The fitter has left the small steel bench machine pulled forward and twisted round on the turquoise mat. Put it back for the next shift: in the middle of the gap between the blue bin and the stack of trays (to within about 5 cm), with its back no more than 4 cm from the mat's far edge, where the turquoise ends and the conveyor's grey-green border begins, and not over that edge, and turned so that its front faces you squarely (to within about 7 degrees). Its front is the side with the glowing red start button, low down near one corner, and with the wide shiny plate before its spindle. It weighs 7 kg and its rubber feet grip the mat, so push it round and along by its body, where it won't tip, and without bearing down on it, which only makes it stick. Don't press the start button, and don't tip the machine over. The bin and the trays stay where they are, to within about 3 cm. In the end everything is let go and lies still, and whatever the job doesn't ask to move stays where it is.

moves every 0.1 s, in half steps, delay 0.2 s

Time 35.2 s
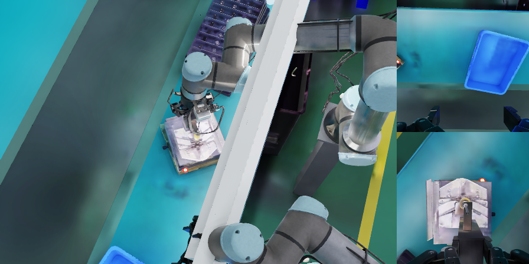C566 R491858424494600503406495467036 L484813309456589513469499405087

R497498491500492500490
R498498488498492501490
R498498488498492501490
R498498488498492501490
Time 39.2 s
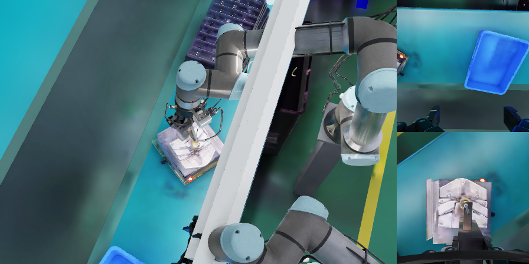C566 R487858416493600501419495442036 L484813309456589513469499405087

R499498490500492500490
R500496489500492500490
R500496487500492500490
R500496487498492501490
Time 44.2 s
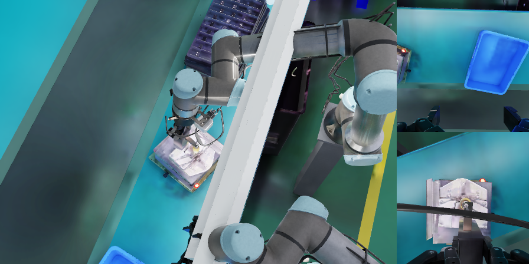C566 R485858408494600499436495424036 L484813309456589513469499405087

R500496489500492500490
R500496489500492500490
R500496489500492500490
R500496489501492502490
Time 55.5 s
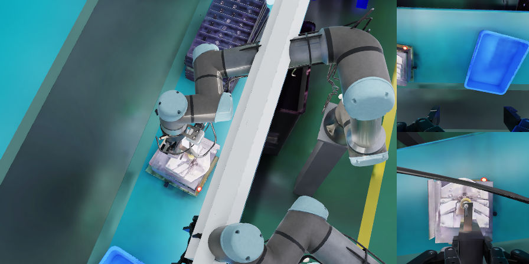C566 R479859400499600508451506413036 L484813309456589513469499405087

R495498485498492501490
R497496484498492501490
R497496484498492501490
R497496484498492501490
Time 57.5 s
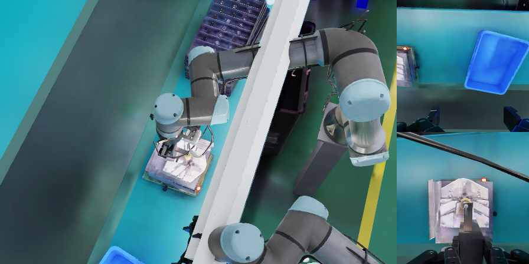C566 R476859397498600508463506407036 L484813309456589513469499405087

R496498482498492501490
R496498482498492501490
R496496482498492501490
R497496484498492501490
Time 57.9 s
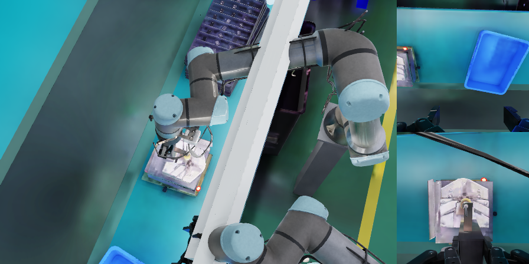C566 R475859397498600508466506406036 L484813309456589513469499405087

R499496485498494501490
R499498485
R502498487
R502498487
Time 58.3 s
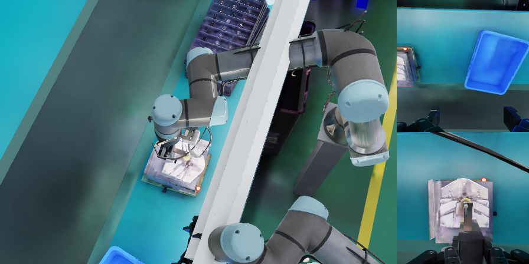C566 R474859396497600508468506405036 L484813309456589513469499405087

R502498487
R502498487
R502498487
R502498489
R502498489
R502498489
R502498489
R502498489
R502498489
R500498489
R499500492497498499490
R500500494
R498502494495498498490
R501502496
R501502496495498498490
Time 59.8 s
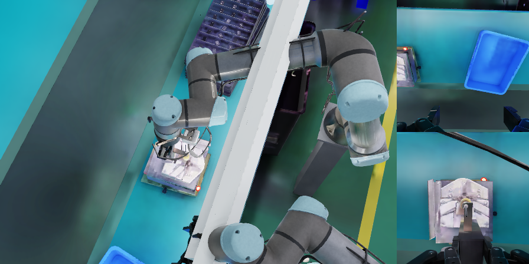C566 R474859396498600507469506405036 L484813309456589513469499405087

R501502496
R501502496
R501502496495500498490
R501502497
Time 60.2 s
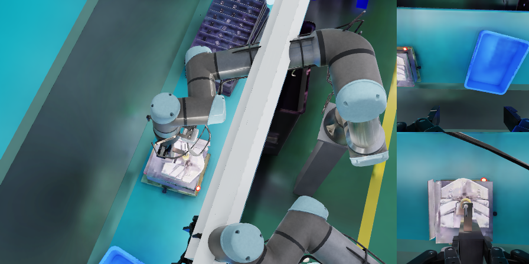C566 R474859397498600506469505405036 L484813309456589513469499405087

R501502497
R501502497495500498490
R501502496
R501502496496498499490
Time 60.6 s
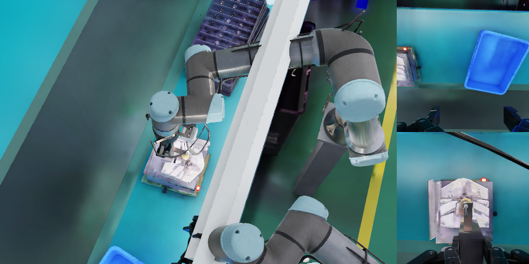C566 R473860398499600505469504405036 L484813309456589513469499405087

R499502496496498499490
R499502496
R498502494
R498502494
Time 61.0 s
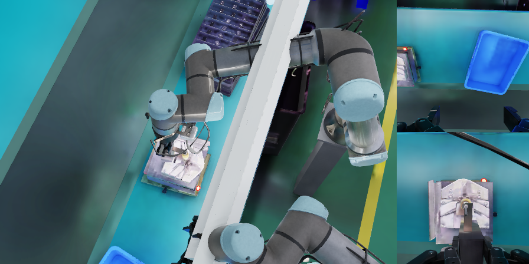C566 R474860398500600504469504405036 L484813309456589513469499405087

R498502494
R497502492
R497502492
R497500492
R497500492
R497500492
R497500492
R497500492
R497500492
R497500492
R497500492498500501535
R497500492498500501535
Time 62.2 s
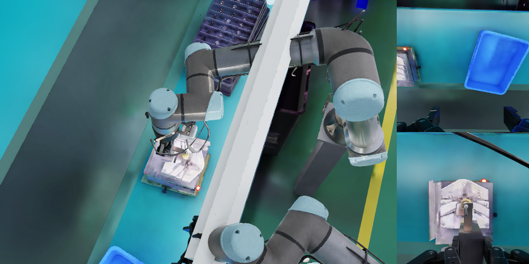C566 R474860398500600503469503405036 L484813309456589513469499405087

R497500492498500501535
R497500492498500501535
R497500492498500501534
R499500498498500501518
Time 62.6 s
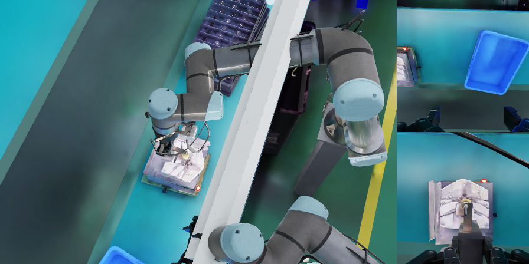C566 R474860398500600503469502405052 L484813309456589513469499405087

hold
hold
hold
hold
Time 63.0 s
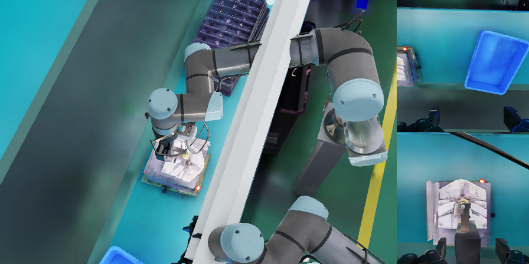C566 R473860397500600502469502405071 L484813309456589513469499405087

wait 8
R500486500
R500472500
R500440500
R498412501
R497388499
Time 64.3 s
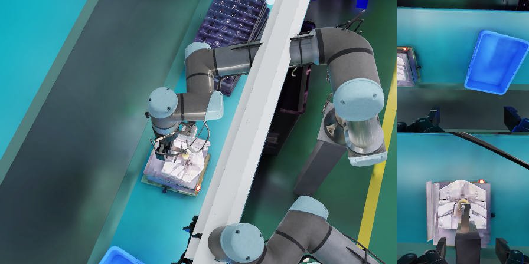C566 R474859397500600502469502405071 L484813309456589513469499405087

R499372498
R500380500
R500390500
R500416500
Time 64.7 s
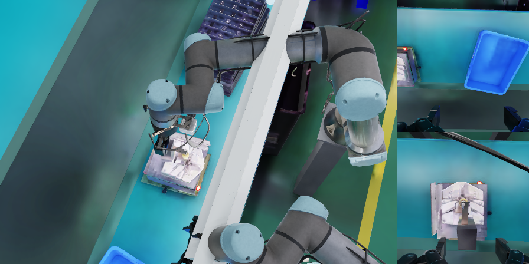C566 R473847397500600502469502405071 L484813309456589513469499405087

R500436500
R500460500
R500476500
R500486500
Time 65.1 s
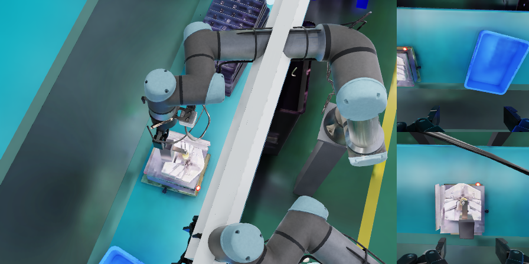C566 R473836397500600502469502405071 L484813309456589513469499405087

R500492500
R500496500
hold
hold
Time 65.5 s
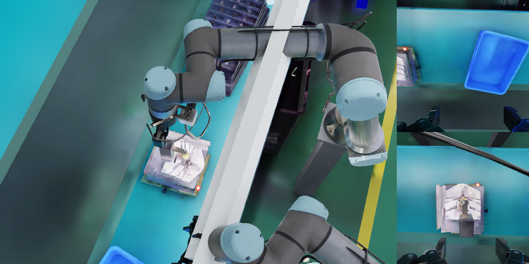C566 R474834397500600502469502405071 L484813309456589513469499405087

hold
hold
hold
hold
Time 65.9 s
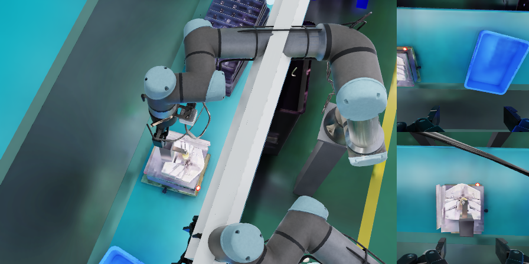C566 R473834397500600502469502405071 L484813309456589513469499405087

hold
hold
hold
hold
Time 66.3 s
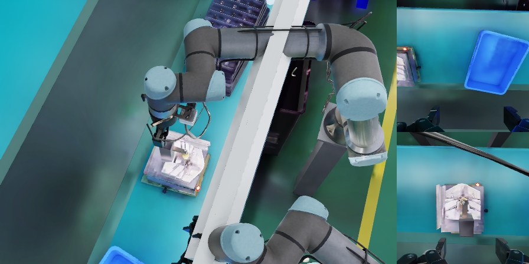C566 R473834397500600502469502405071 L484813309456589513469499405087

hold
hold
hold
hold
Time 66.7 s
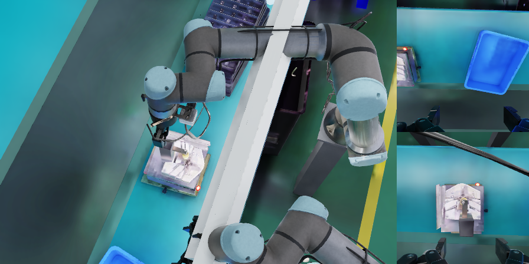C566 R473834397500600502469502405071 L484813309456589513469499405087

done
